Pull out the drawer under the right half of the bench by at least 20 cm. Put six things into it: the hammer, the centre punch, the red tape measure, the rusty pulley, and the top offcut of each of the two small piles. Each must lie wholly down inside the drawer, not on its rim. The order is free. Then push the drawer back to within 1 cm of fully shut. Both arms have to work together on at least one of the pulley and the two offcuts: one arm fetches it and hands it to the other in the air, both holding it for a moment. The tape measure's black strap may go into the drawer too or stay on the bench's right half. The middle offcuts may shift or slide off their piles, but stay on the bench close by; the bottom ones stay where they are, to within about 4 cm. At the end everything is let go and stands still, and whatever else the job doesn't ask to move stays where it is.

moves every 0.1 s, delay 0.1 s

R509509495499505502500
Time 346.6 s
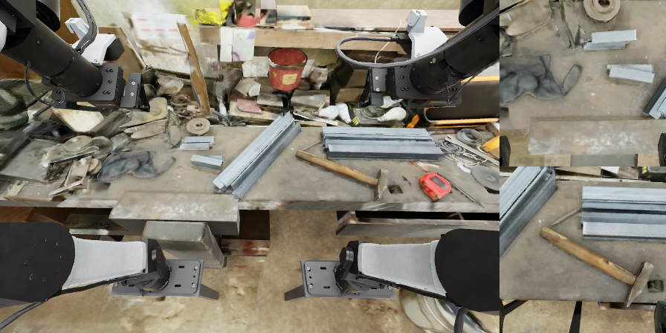C554 R569564340498587550600502501098 L435566339500589545600500498098

R518519490499510504500
R530532483498517508490
R536536480500521510490
R541539479502525512488
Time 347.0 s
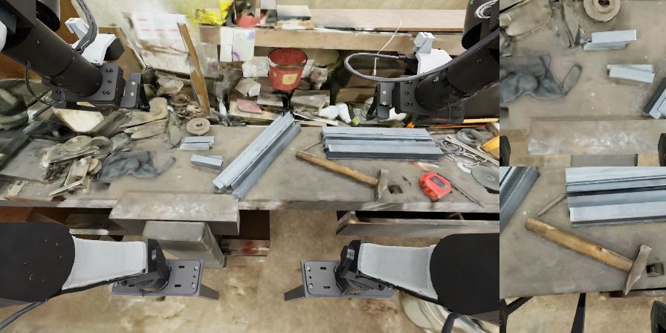C554 R581576333502590543598508480087 L435566339500589545600500498098

R543542480502527513493
R545544481503528513489
R545544482503528513492
R546545483503529513489
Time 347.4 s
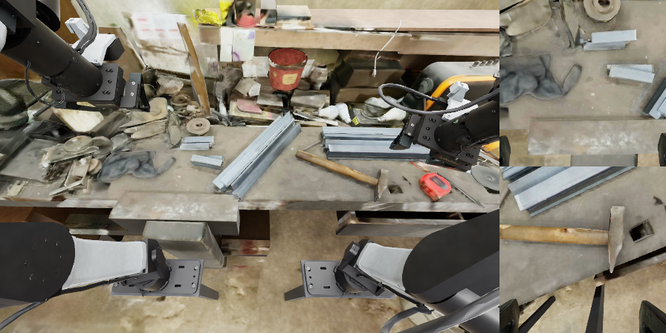C554 R595591324503592539585518451075 L435566339500589545600500498098

R548546483502529513493
R549550483501530514490
R550551482501530513493
R550550482501530513489
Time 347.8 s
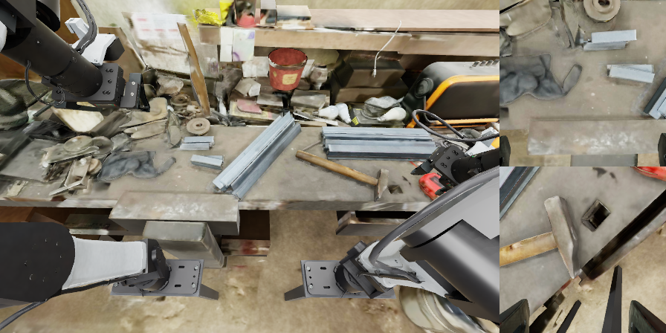C554 R611608316502594535560527425062 L435566339500589545600500498098

R551550482501530512492
R550552483501530512490
R549555484501530511494
R541556492502527510494
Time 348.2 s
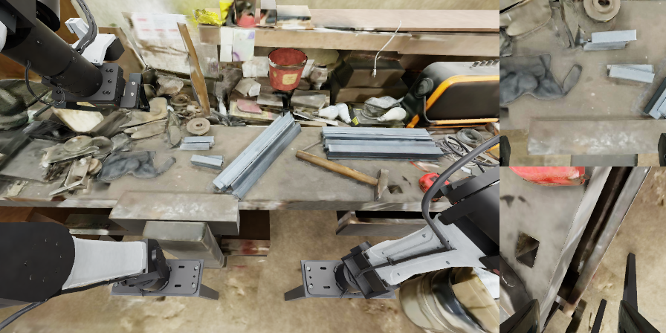C554 R627626308500595532528530409049 L435566339500589545600500498098

R537555499503524508500
R529547507504519505500
R524541510505516503500
R517529512505512502500
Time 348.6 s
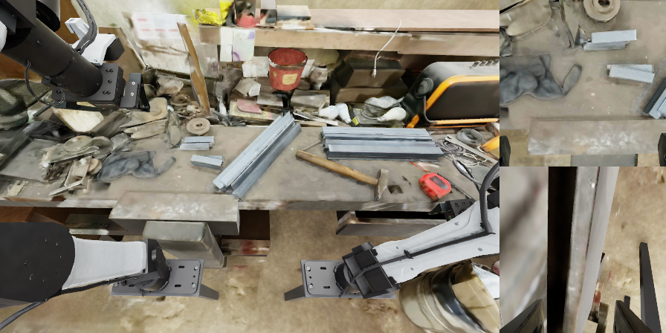C554 R636644307498595531506531405046 L435566339500589545600500498098

R512522511505509501500
R507513508504506501500
R503507505503504501500
R498504504502502502500
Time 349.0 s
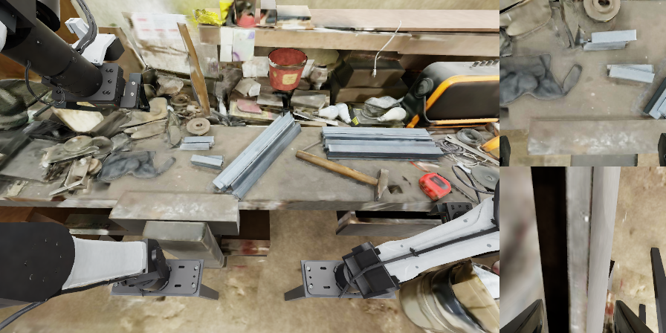C554 R640649309502594534499534406046 L435566339500589545600500498098

R496504503501501503500
R494504502501501504500
R494504501501501504500
R494504501501500503500
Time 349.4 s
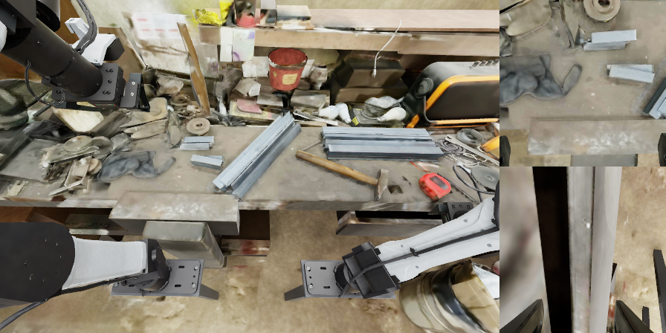C554 R640649310502594535498535406046 L435566339500589545600500498098

R495503500
R496502500
R496501499
R497501499
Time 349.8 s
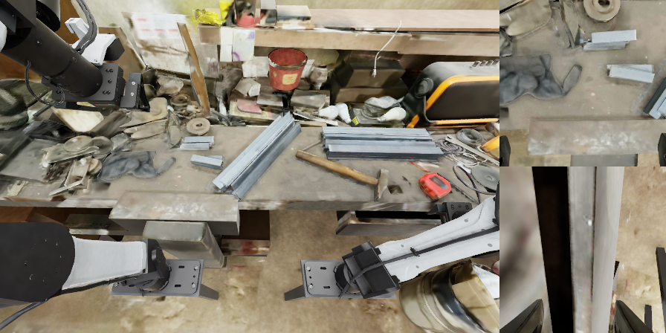C554 R640650310501593536497536407046 L435566339500589545600500498098

R497501499
R498501499
R498501499
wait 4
R501508503
R501517505
R501528508
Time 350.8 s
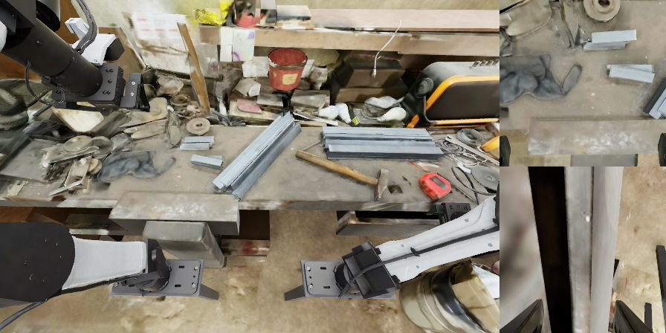C554 R639652310500594535497535406046 L435566339500589545600500498098

R502532511
R506527513
R509519512501501496500
R511509509501501495465 L503505505499506501500
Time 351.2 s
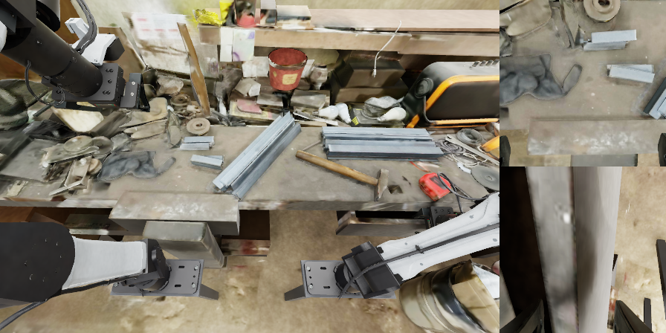C554 R637662312496594534496534406046 L435566339500589545600500498098

R510502506501501496465 L506511511498512502500
R508500496500501496482 L511519519497521503494
R508501485499501496486 L516526525495528504494
R507501470499501496486 L520530529495535504492
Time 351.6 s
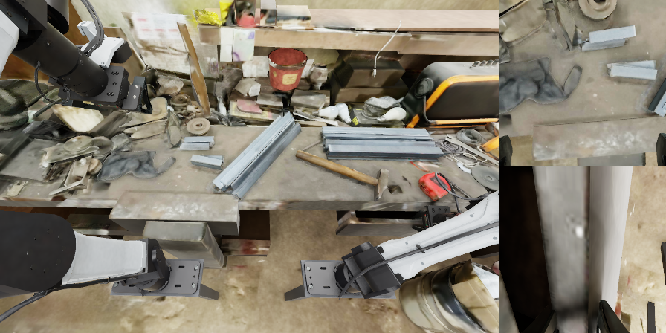C554 R637662313497593536497536407026 L436570343503591542599503484093

R505501456499501497486 L522531531495539504495
R504501440498501497490 L523531531495542505493
R504501431498501497490 L523531531495544505495
R504501429498501497490 L524527531496544504493
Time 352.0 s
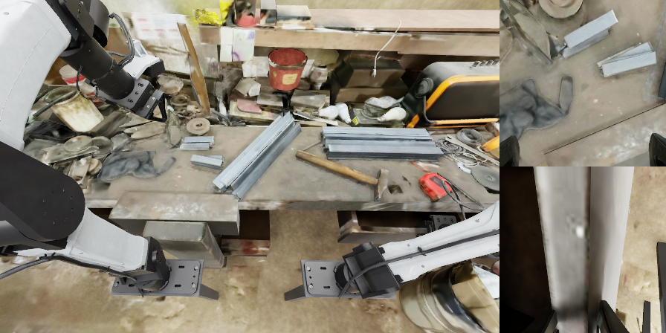C554 R637662301496593537497537407026 L441583353512595529586505449084

R504501430498501496490 L523523531498544504495
R504501431498501496490 L523522530498545503493
R504501432498501496490 L523524528496545503495
R504500432498501496490 L523527527494545503493
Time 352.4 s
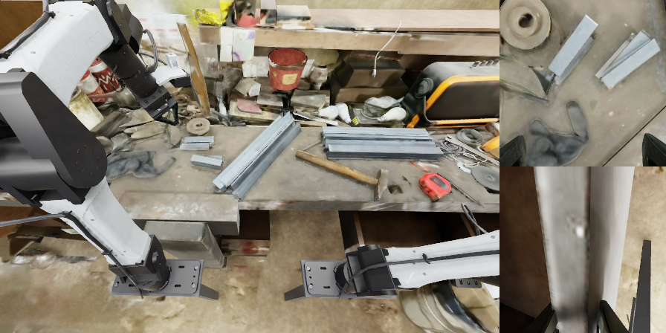C554 R636663282497593537497537407026 L446591365517597520557507418075

R504500433498500497490 L524531523492544504495
R504500437498500497490 L523537519492541503494
R505500440498500497490 L521541516492537503500
R505500449498500497490 L515542509493527503500
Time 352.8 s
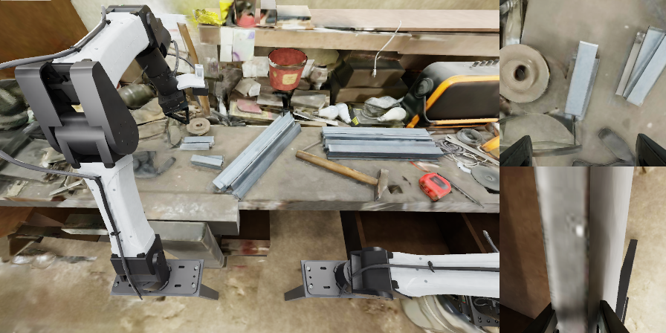C554 R636663264498593537497537407026 L453603376518598508519504402067

R505500456498500498490 L510540506494519502500
R506500469498500498490 L506531502496512501500
R507500479498501497490 L504526500497507500500
R508500486498501497490 L503519497496504500500
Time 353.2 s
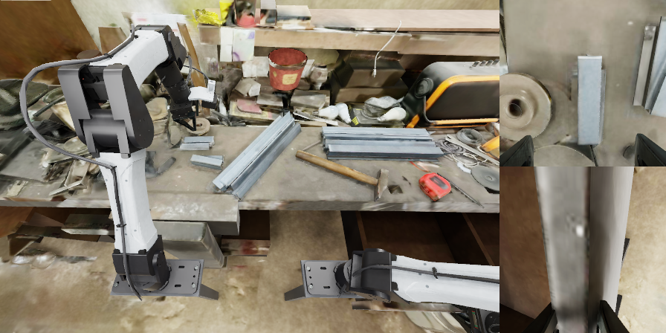C554 R636663256497593537497537407026 L455613379517599503505502400067

R509500488498501497490 L503514495496503500500
R509500489498501497490 L503510495496502500500
R508500489498501497490 L503508493495502500500
R508500489498501497490 L503508492495502500500
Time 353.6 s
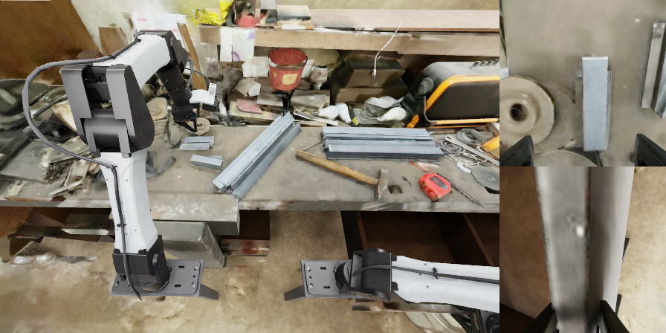C554 R636663255497593537498537407026 L455614380516599504504504400067

R508500490498501497490 L503509491494501500500
R507500491498501497490 L502507492495501500500
R507500493498501497490 L501505492495501500500
R507500494498501497490 L500503493497500499500
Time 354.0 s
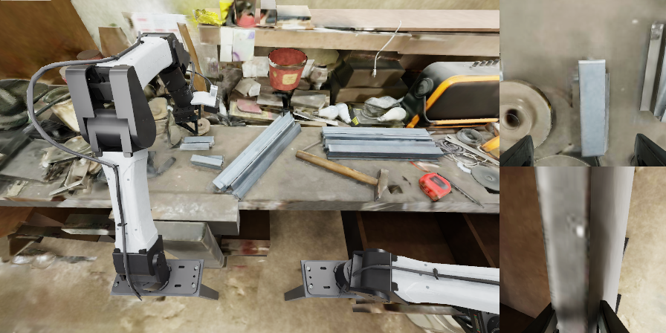C554 R636663254497593537498537407026 L456616379516599501502501400067

R507500494498501497490 L500501495
R507500494498501497490 L500499498
R507500494498501497490 L501497500
R507500495498501497490 L501496501
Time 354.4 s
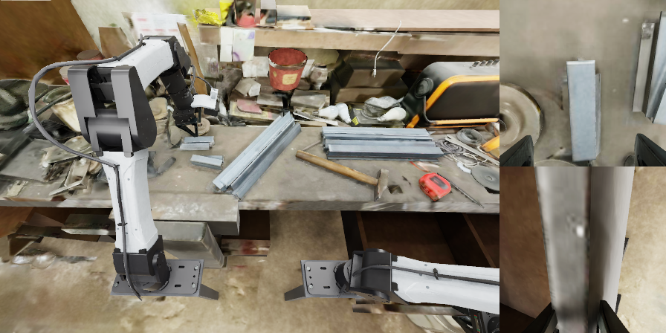C554 R636663254497593537498537407026 L456617378516599498502498400067

R507500496498501497490 L501496501
R506500496498501498490 L501496501
R506500496498501498490 L501496501
R506500496498501498490 L501496501
R506500497 L501497501
R506500497 L501497501
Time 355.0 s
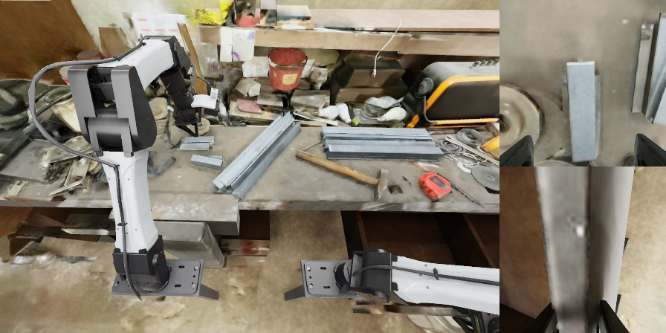C554 R636663254497593537498537407026 L456617378517599498502498400067

R506500497 L501497501
R506500497 L500497501
R506500497 L500497501
R507500497 L500497501
R506500497 L500497501
R506500497499501497524 L500497501
R507500497499501497524 L500497501
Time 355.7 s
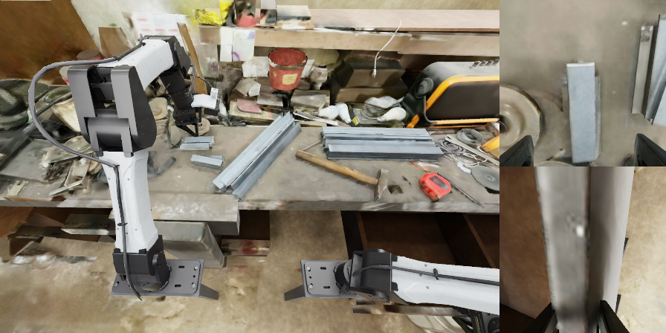C554 R636663253498593537497537407032 L456617378517599499502498400067

R504500499499500499517
R494499509501498503500
R494500509501498503500
R494500508501498503500
R494491506501498503500 L500507500
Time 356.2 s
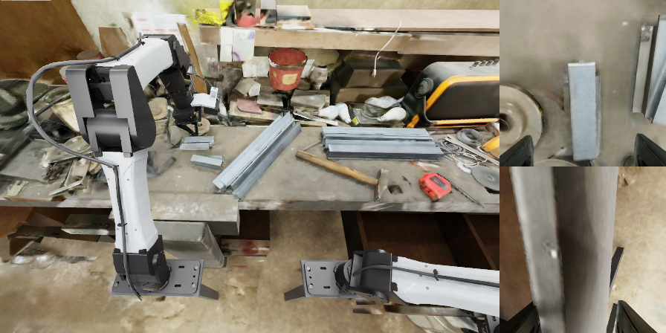C554 R639663251503594535497535406049 L456616378517599499502499400067

R493482504501499503500 L499514500
R492466502502499503500 L499526499
R492451501502498503500 L500533500
R493434512502490499506 L501533502
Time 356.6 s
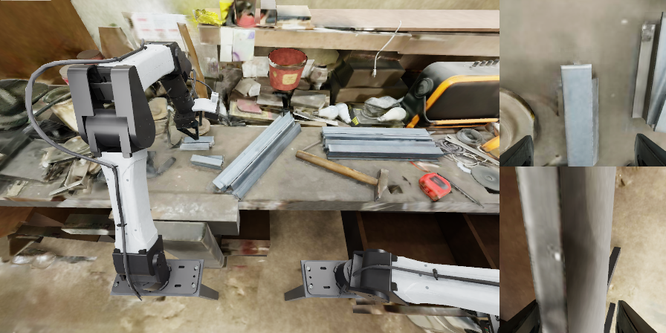C554 R641658250504594533498533406049 L456623376517599497502497400067

R490428526502482497506 L501528505
R484439542503473496511 L501521508503500500500
R483452555503466495508 L501517507
R483464559503462494512 L501512506
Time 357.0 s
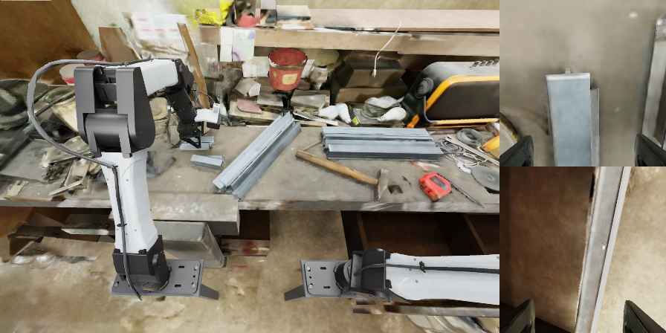C554 R645639256509595530520528406062 L456630377517599499502499400067

R483469557502461493508 L500510502
R484470555502461492511 L500509500
R484469553502461491507 L500509499
R484470553502461491511 L500509498
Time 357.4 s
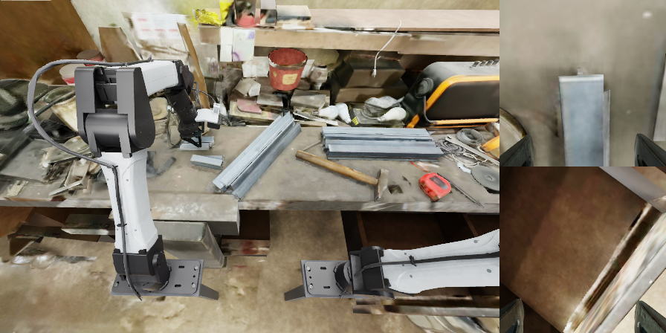C554 R646630272510595530558519421076 L456630378517599501502501400067

R486469554502460490508 L500508498
R489469560501460489512 L500508498
R490469566501461489508 L500508498
R489474572501466491509 L500507498498500501460
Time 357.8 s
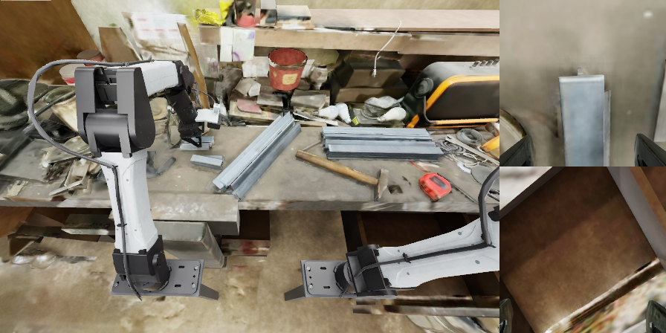C554 R647623290511594532586507449091 L456630378517599501502501400067

R488479574501471493505 L500507498498500501460
R487488568501480496500 L500506498498500501460
R488496562500487499500 L500505499499500501472
R490504550500494502500 L500503499499500501476
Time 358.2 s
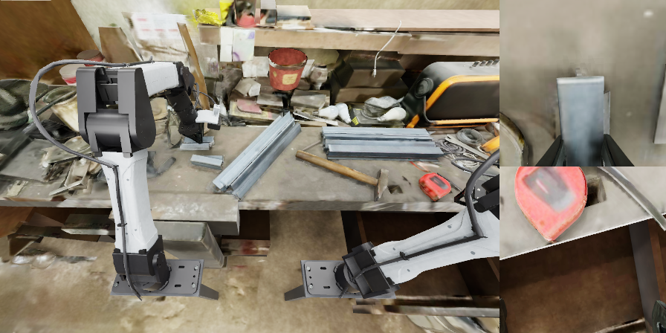C554 R646617317512592536597497476096 L456631378517599500502500400025

R491510541499498504500 L500504499499500501476
R491511529499501505500 L500503499499500500476
R492509522499502505500 L500503499
R492506512500502504500 L500503499
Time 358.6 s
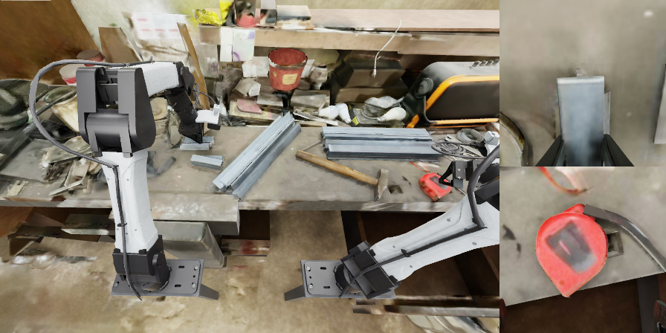C554 R646619327511593536597497477096 L456631378517599500502500400025

R492505505500501504500 L500503499
R491504500499500505500 L500503499
R489505499499499505500 L500503499
R489505499499499505500 L500503499
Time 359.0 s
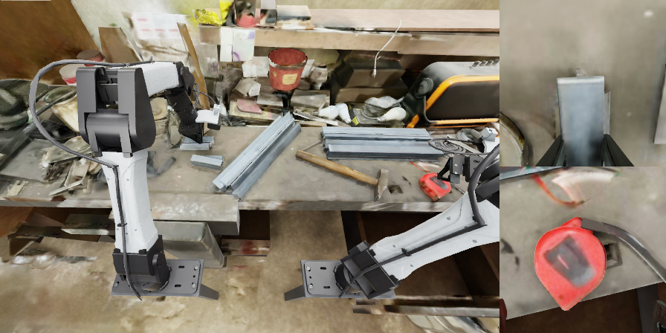C554 R647619329513592536597496475096 L456631378517599500502500400025

R488505499499499506500 L500503499
R488505499499499506500 L500503499
R489505499499499505500 L500503499
R492504500500499504500 L500503499
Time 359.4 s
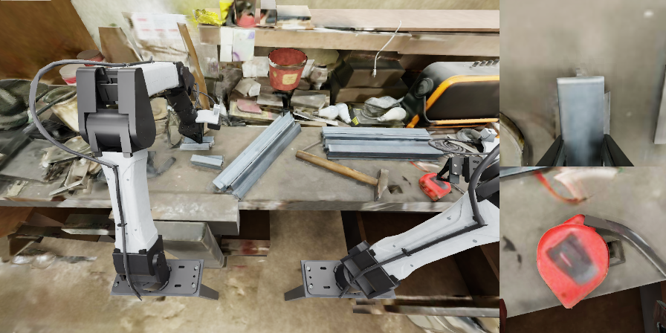C554 R645619328510593535597498475096 L456631378517599500502500400025

R494502501 L500503499
R496501501 L500503499
R498501501 L500503499
L500503499
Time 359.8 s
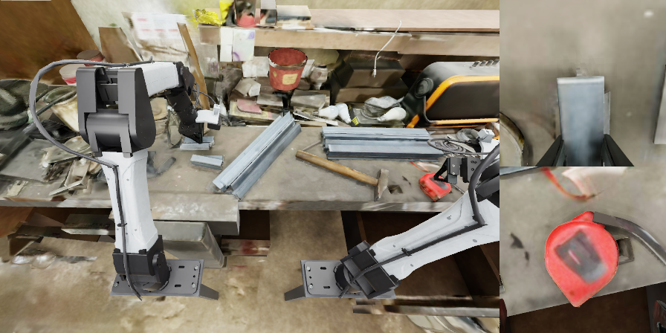C554 R644620328508593535597500476096 L456631378517599500502500400025

L500503499
L500503499
L500503499
L500503499
R501508502 L500495502
R502516505 L500487504
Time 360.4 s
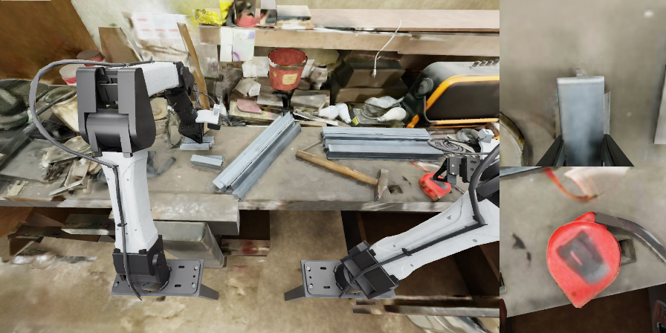C554 R644620328508593536597501476096 L456631378517599500503500400025

R503530510 L502473504499500497490
R505540514 L504460504501500494490
R508539515 L507447501502500490490
R511533514501501496500 L509435498503500486490
